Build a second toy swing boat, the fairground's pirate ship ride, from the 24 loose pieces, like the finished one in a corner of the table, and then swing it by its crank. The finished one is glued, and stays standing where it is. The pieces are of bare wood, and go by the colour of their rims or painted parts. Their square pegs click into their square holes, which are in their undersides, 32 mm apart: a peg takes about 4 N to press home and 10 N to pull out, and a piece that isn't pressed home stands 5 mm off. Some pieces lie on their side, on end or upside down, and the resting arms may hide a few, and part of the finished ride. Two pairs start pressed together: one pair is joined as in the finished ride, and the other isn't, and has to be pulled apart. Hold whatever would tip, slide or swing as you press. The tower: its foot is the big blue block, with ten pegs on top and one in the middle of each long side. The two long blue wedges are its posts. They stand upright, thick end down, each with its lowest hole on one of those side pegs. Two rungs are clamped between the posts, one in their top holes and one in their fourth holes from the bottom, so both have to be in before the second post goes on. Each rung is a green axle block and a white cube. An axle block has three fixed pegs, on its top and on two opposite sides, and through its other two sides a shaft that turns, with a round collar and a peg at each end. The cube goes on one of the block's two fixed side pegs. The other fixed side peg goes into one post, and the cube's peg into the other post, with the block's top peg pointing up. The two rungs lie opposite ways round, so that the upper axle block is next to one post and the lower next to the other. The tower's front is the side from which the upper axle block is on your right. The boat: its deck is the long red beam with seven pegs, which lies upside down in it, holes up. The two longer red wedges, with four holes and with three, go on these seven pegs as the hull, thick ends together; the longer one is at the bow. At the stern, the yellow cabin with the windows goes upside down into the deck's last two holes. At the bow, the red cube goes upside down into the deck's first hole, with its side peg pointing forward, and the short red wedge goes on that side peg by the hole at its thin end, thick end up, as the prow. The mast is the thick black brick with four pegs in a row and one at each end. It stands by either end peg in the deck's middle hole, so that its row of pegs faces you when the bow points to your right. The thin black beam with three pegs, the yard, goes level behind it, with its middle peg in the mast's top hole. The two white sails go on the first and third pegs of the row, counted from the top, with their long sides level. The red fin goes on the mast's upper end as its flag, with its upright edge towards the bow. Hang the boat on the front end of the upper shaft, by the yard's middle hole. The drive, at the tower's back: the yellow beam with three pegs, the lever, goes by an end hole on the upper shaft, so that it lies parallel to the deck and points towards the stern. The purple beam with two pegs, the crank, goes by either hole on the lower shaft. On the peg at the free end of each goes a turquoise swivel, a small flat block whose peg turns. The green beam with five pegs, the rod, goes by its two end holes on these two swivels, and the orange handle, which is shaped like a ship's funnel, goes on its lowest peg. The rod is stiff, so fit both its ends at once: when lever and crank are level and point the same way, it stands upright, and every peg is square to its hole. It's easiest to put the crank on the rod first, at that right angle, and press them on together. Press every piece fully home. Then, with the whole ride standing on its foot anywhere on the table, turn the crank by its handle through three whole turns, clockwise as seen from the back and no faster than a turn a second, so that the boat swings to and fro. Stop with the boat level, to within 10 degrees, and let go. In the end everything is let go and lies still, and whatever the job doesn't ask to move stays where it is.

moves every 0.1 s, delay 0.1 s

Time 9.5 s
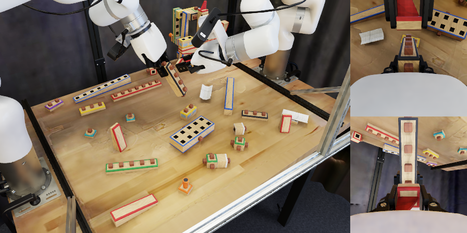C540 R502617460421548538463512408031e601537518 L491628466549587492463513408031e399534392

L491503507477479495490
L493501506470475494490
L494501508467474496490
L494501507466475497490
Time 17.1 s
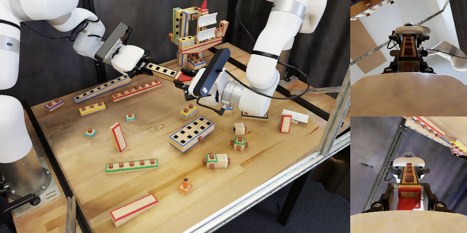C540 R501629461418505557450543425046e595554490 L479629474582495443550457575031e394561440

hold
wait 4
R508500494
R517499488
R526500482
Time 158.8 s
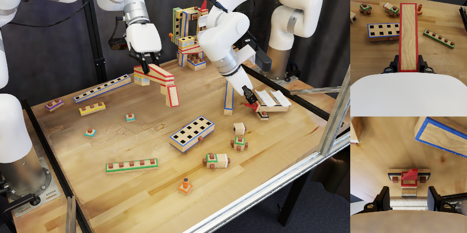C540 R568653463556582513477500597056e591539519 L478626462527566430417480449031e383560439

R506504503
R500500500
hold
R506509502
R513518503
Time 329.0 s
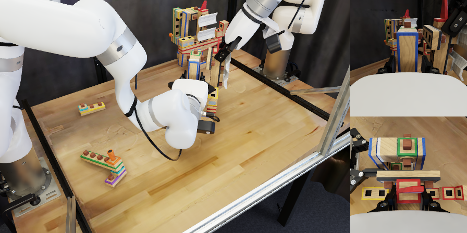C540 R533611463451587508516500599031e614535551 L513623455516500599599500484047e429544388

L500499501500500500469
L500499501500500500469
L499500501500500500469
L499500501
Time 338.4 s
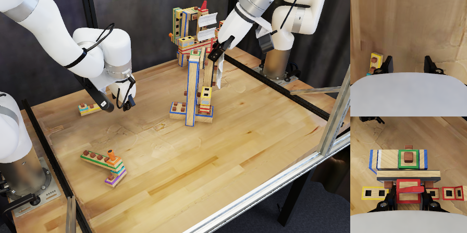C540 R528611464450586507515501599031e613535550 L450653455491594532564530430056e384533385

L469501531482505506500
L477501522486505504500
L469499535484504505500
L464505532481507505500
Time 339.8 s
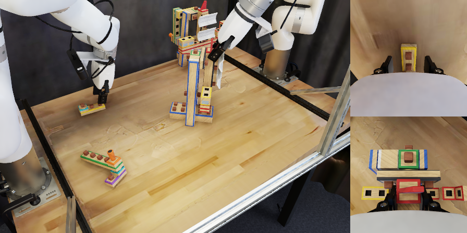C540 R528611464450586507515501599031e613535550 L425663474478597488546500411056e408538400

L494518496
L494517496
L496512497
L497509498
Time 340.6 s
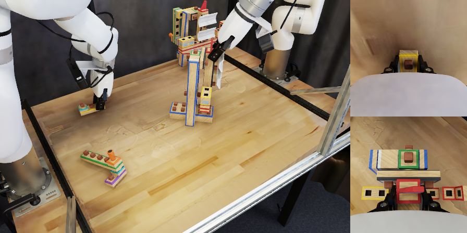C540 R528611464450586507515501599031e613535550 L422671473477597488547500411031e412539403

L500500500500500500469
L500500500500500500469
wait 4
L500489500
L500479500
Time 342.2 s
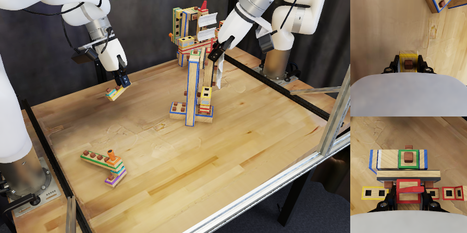C540 R528611464450586507515501599031e613535550 L455642469542585468556448436031e402536400

L547468500478485468490
L548468498476487468490
L551468498475490471490
L552467497475493472490
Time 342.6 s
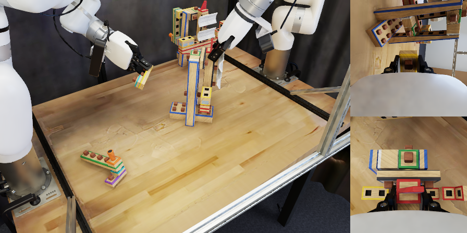C540 R528611464450586507515501599031e613535550 L477626468582540460530409472031e407540408

L552470496480496477490
L550475494484498483490
L542484493492500491490
L532497492498501498490
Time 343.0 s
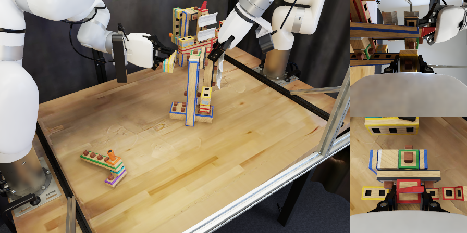C540 R528611464450586507515501599031e613535550 L496614468592502460502400498031e413545415

L517499496
L505500498
hold
hold
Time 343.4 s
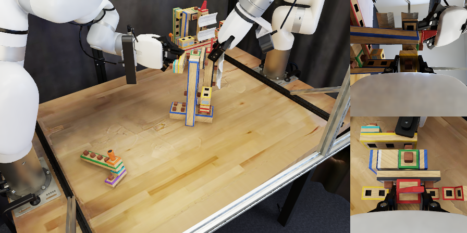C540 R528611464450586507515501599031e613535550 L504614465591500459500400500031e416546415

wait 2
L501498501500501500490
L502497501500502501490
L503498501
L503499500
L503500499
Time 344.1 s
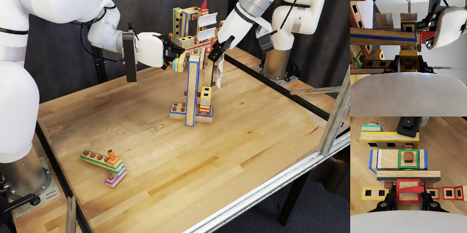C540 R528611464450586507515501599031e613535550 L504613466591501458501400500031e416546416

L503500498
L503500498
L503500497
L503500497
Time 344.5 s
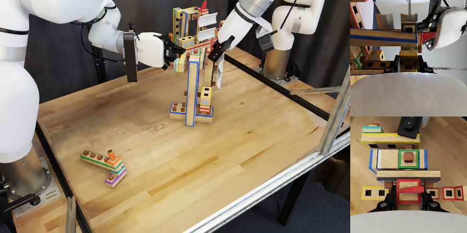C540 R528611464450586507515501599031e613535550 L505613466591501458501400500031e416546416

L503500497
L502500497
L502499497
L502499497
L502499497
L502500497
L502500498
L503499497
L503498496
L503498495
L503498495
L503498496
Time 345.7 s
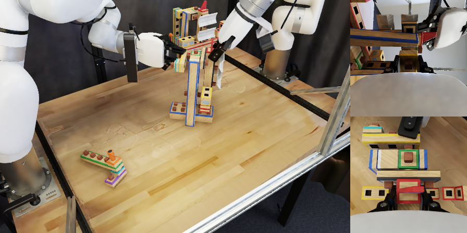C540 R528611463450586507515501599031e613535550 L505613466591501459501400500031e416546415

L503498498
L503499499
L503499499
L500500500
hold
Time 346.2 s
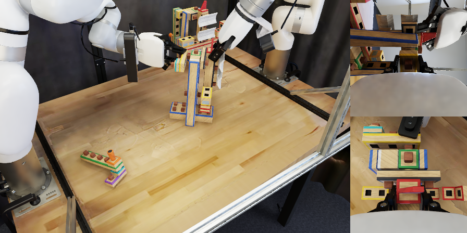C540 R528611463450586507515501599031e613535550 L505613466591501458501400500031e416546416

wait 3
L502500499
L503500499
L503500499
L502500499
L502500498
L502500498
L502499498
L502499498
L502500498
L502500498
L502499497
L501499497
L501499496
L501499495
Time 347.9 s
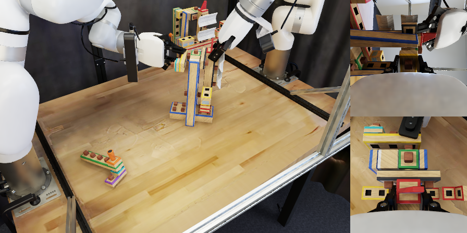C540 R528611463450586507515501599031e613535550 L505613466591501458501400500031e416546416

L501498495501500500490
L501498497
L502498499
L501499502
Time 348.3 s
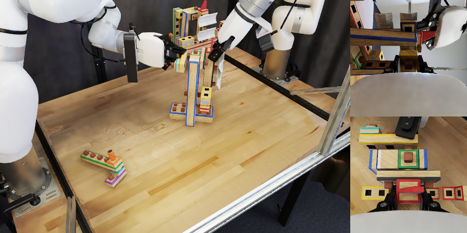C540 R528611464450586507515501599031e613535550 L505613465591501458501400499031e416546415

L501499502
L500500501
L499500500
L499500499
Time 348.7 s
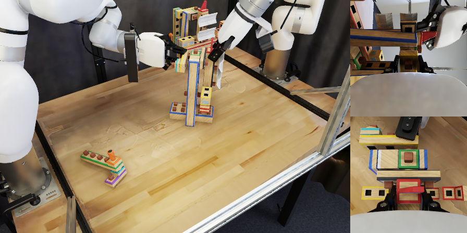C540 R528611464450586507515501599031e613535550 L506613465591501458501400499031e416546415

L499500498
L500500498
L500500499
hold
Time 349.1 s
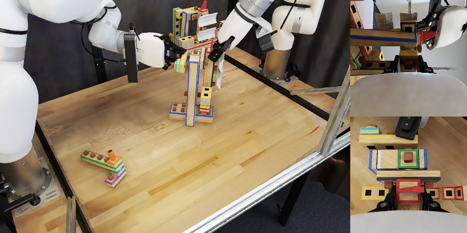C540 R528611464450586507515501599031e613535550 L505613465591501458501400499031e416546415

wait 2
L502501500
L504501501499501500490
L505501500
L505501499
L505501499
L505501499
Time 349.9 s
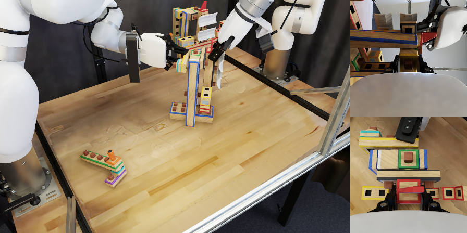C540 R528611464450586507515501599031e613535550 L507613465591501458501400500031e417547415

L504501498
L505501497
L505501496500500499490
L500500500500500500490
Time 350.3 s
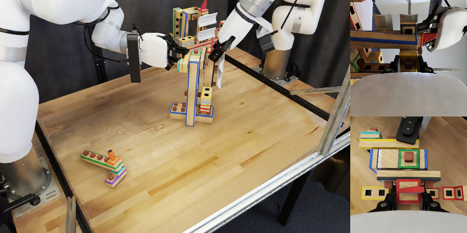C540 R528611464450586507515501599031e613535550 L508613465591501458501400500031e417547415

hold
hold
hold
hold
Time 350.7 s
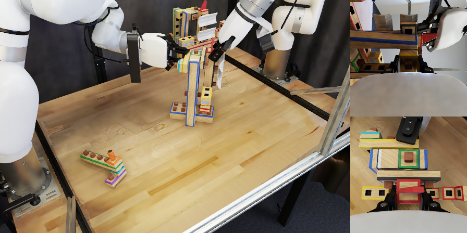C540 R528611463450586507515501599031e613535550 L508613465591501458501400500031e417547415

hold
L500501500
hold
L500501500
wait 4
L500501500501499500519
L500501500501499500519
L500501500500500500516
L499500501500500500505
hold
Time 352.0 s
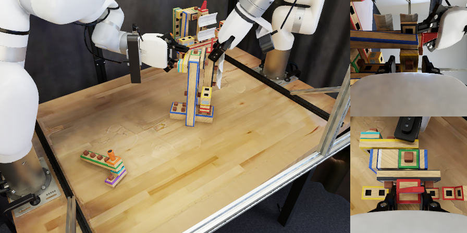C540 R528611464450586507515501599031e613535550 L508613465591501458501400499048e417546415

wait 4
L491499504
L483499508
L478497501499499504508
L478496490498499509508
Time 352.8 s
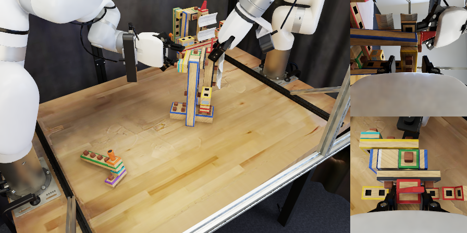C540 R528611464450586507515501599031e613535550 L503613466591502458502400500049e414545414

L480489467495498519506
L480487450493496528500
L481486443493494532500
L479497444493491536500
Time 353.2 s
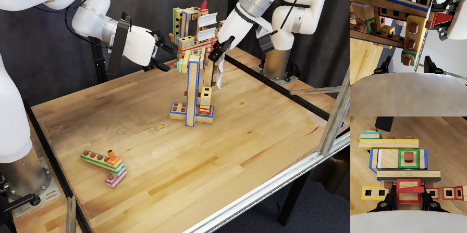C540 R528611464450586507515501599031e613535550 L494611453587531462537408510056e399536396

L480505444494489536500
L481511447496488534500
L488509466498493520500
L488512469500491520500
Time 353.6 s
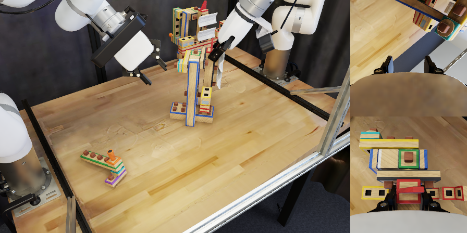C540 R528611464450586507515501599031e613535550 L485614435568567471573438527056e377534377

L480522466499483530500
L489513470501491519500
L486515471503488520500
L478522464504479530500
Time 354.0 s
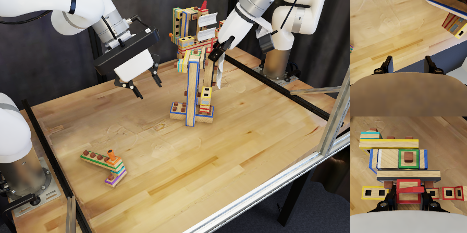C540 R528611464450586507515501599031e613535550 L479621423545587482583466545056e372537366

L477525452508479533500
L475525453511477532500
L474526450513478528500
L475527448514480525500
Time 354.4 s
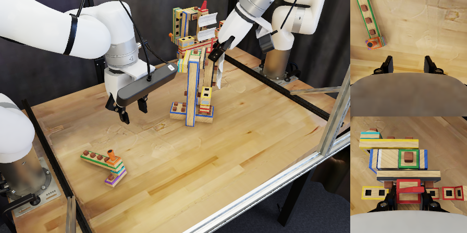C540 R528611464450586507515501599031e613535550 L467631405503600502568496573056e373540357

L477527457511487519500
L481527465508493513500
L486526483504496507500
L491526497
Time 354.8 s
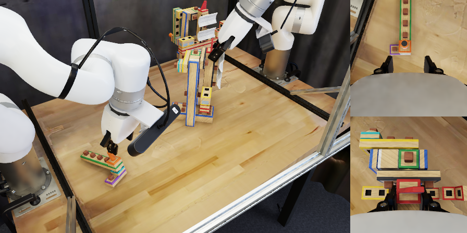C540 R528611464450586507515501599031e613535550 L459642389478597514552499585056e376540355

L494516502
L496506500
hold
hold
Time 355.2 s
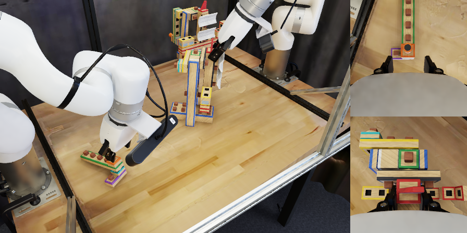C540 R528611464450586507515501599031e613535550 L457647389477596514552500585056e378539356

L497514501
L493527503
L487534503500500501500
L487534504
L489525502
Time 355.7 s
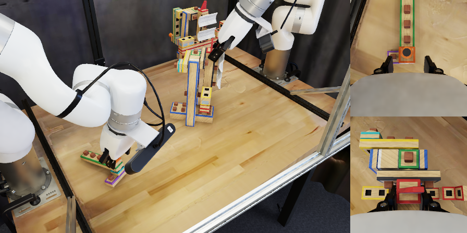C540 R528611464450586507515501599031e613535550 L455657391478596515552498585056e381537359

L492516501
L497507500500501500460
L498502500500501500460
L499500500500500500460
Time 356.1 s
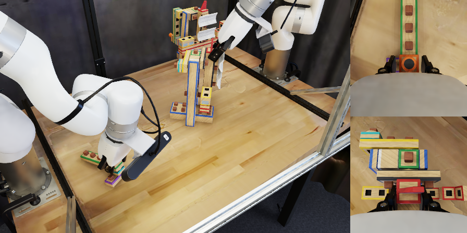C540 R528611464450586507515501599031e613535550 L453663391477596515553499585039e384536361

L500500500500500500469
L500500500500500500469
L500500500500500500469
hold
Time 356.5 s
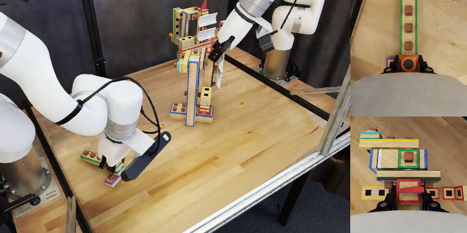C540 R528611464450586507515501599031e613535550 L453663391478596515553499585031e384536361

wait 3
L500493500
L500487500
L503481500
L502478500
L507480506
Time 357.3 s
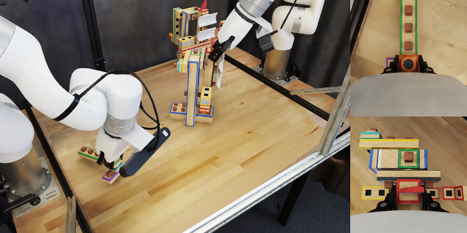C540 R528611464450586507515501599031e613535550 L452658391476596515553500585031e380537359

L511484512500502499490
L517490519500504499490
L521494525500505499490
L523498528499507500490
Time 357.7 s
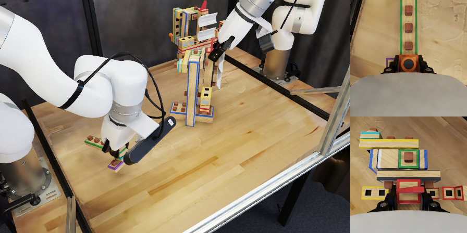C540 R528611464450586507515501599031e613535550 L457652397478596517557499582031e381537361

L525499530499508500490
L526500530499509500490
L526499530499509500490
L526499530499509500490
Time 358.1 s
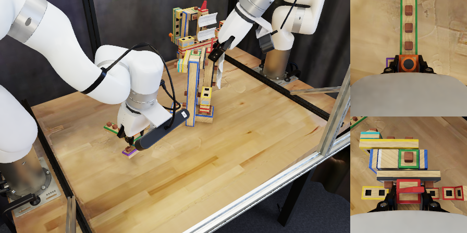C540 R528611464450586507515501599031e613535550 L467652410480596519568499573031e392534371

L526499530499509499490
L526499530499508499490
L525499531500508500490
L523502527500506500490
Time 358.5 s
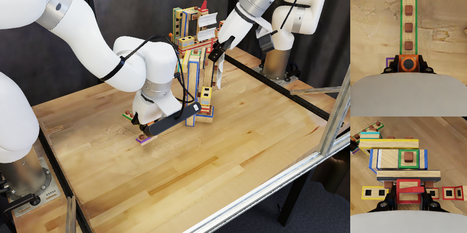C540 R528611464450586507515501599031e613535550 L477652423483596522578500563031e400534382

L521505523500504500490
L514510516
L508514509499501499490
L503518503
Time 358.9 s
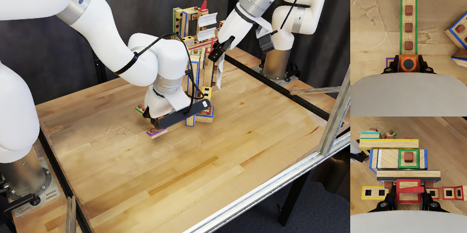C540 R528611464450586507515501599031e613535550 L484655431484596523581499558031e407536392

L500521501
L499518499
L498512499
L499505500
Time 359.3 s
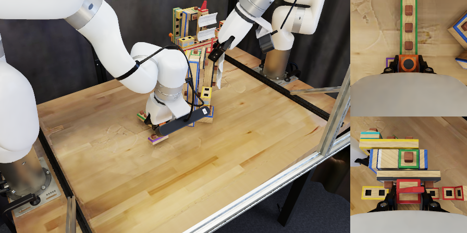C540 R528611464450586507515501599031e613535550 L485662432485596523582499558031e410537397

L500502500
L500500500500500500515
L500500500500500500515
L500500500500500500513
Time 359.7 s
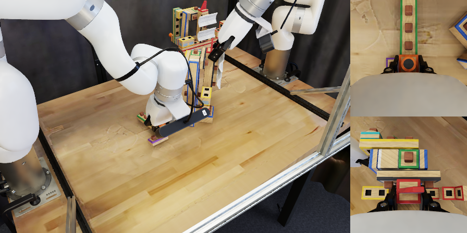C540 R528611464450586507515501599031e613535550 L485663431485596522582500558031e410538397

hold
hold
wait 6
L502489497
L504478495
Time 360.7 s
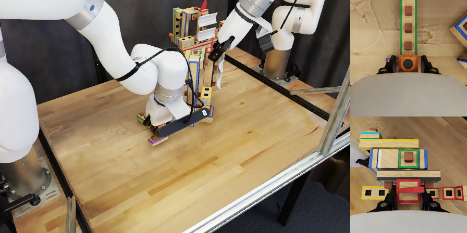C540 R528611464450586507515501599031e613535550 L484662431484596522581500558044e410537396

L505463494
L501455494499500498500
L483461504488500491512
L481480509488500490512
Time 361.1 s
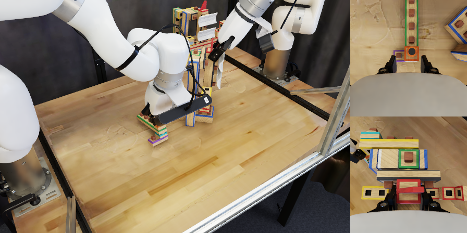C540 R528611464450586507515501599031e613535550 L484648428488598516583501556046e403535387

L464485519486496489509
L475490507488500491500
L477499523482496485500
L478511522467500477500
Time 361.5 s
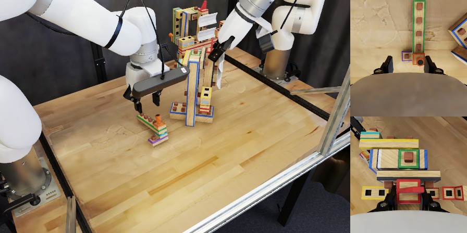C540 R528611464450586507515501599031e613535550 L475642432505600495583499556056e395534380

L480528542463495476500
L493541547465496477500
L499539538476497485500
L501529533487497492500
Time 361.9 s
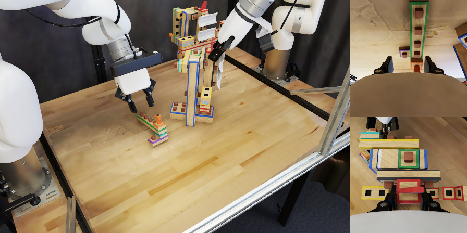C540 R528611464450586507515501599031e613535550 L470654445536578449582499557056e402537403

L504512515494500496500
L500504507
L502498501
hold
